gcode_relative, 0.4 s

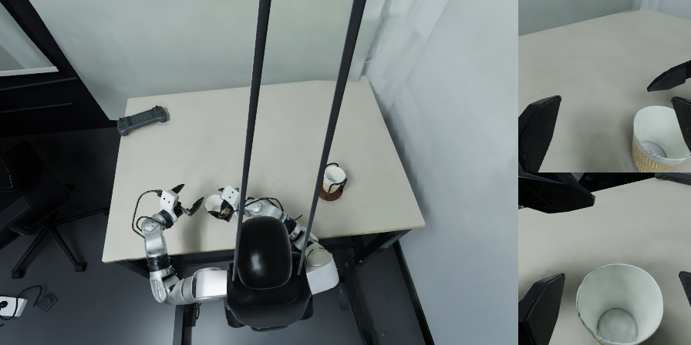R 300 148 109, 42 85 -32, 90 -44 -1, 82. L 317 221 160, 76 -62 -20, -63 -77 1, 82. Camera -131 16 1049, 49 -2 -87, -8 -100 -2

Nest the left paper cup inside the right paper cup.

T1 G91 G1 X4.3 Y7.1 Z-16.2 A0.0 B0.0 C0.0 S82.2
T2 G91 G1 X0.0 Y0.0 Z0.0 A0.0 B0.0 C0.0 S82.0
